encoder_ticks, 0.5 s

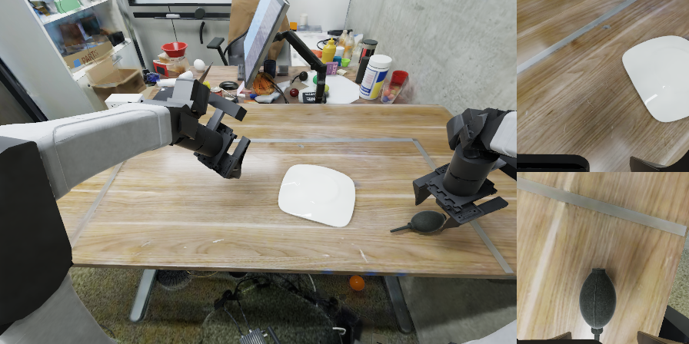R joints -17 101 76 -55 18 55, 314 -366 82, 7 -34 -94, -96 -28 3, 73. L joints -12 103 81 -30 20 23, 423 116 120, 48 -45 -75, -67 -74 1, 74. Camera 13 24 542, 69 2 -73, 2 -100 -1
1854,3192,2912,1418,2251,2671,73,1910,3225,2966,1705,2271,2305,74

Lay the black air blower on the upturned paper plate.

1808,3292,2876,1547,2214,2654,74,1910,3225,2966,1705,2271,2305,74
